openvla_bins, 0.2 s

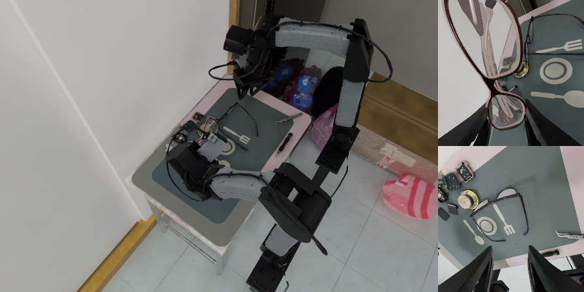R 88 -169 1055, -15 59 79, 87 -30 39, 43. L -60 1 996, -1 -50 86, 79 53 32, 40. Camera 970, 0 -52 -86

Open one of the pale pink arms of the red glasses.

126 132 121 129 119 115 112 130 121 129 142 119 152 85
